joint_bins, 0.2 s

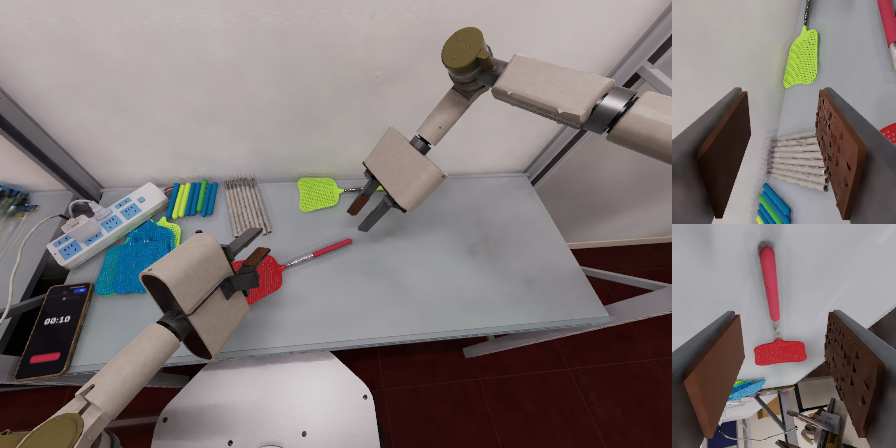R joints -11 53 -70 -56 -81 -77, 489 -240 93, -32 56 -77, -94 -30 18, 42. L joints 56 77 -109 29 70 -8, 423 -48 133, 81 -44 -39, -50 -17 -85, 33. Camera 200 -140 551, 51 -9 -85, -10 -99 5

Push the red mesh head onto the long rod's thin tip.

done
